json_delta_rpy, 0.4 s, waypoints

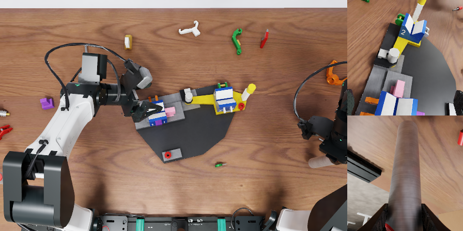R 182 -405 164, -31 -29 -91, 72 -70 -3, 30. L 355 82 154, 19 -83 -53, -89 -37 26, 93. Camera 41 24 908, 32 0 -95, 0 -100 0

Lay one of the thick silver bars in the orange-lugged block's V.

{"right": {"position": {"x": 49.0, "y": 49.4, "z": 1.9}, "rotation": {"roll": 13.5, "pitch": -5.2, "yaw": 6.8}, "grip": 0.00}, "left": {"position": {"x": -8.4, "y": 6.5, "z": -7.2}, "rotation": {"roll": -0.1, "pitch": 1.9, "yaw": 1.0}, "grip": 0.99}}
